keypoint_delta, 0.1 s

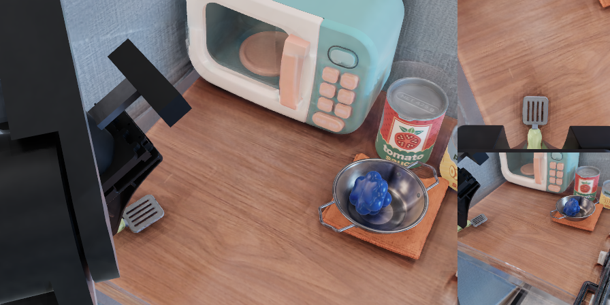R -128 558 384, 36 91 20, 56 -4 -83, 17. Camera 587, 0 76 65, 100 0 0

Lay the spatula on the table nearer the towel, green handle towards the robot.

R500482501508498492489501520
